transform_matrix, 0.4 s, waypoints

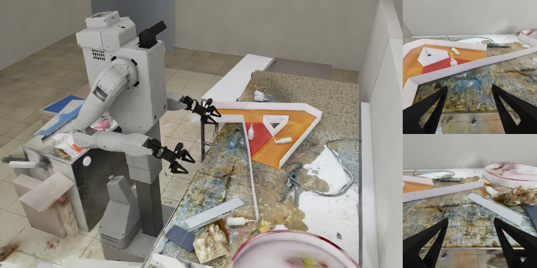R 412 -236 158, 94 2 -34, 2 -100 -2, 89. L 394 247 158, 94 0 -34, 0 -100 0, 89. Base. Head 0 54. Camera 975 -1525 1322, -30 77 -56, 93 36 0
right matrix: 0.345 0.018 0.939 0.412 -0.014 -1.000 0.024 -0.236 0.939 -0.022 -0.344 0.158; gripper: 0.089
left matrix: 0.342 0.004 0.940 0.394 0.003 -1.000 0.004 0.247 0.940 0.001 -0.342 0.158; gripper: 0.089
base: 0.000 0.000 0.000
head: 0.000 0.950

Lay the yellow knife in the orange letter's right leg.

right matrix: 0.346 0.019 0.938 0.412 -0.015 -1.000 0.025 -0.236 0.938 -0.023 -0.346 0.158
left matrix: 0.343 0.005 0.939 0.394 0.002 -1.000 0.005 0.247 0.939 0.000 -0.343 0.158
base: 0.012 0.015 0.002
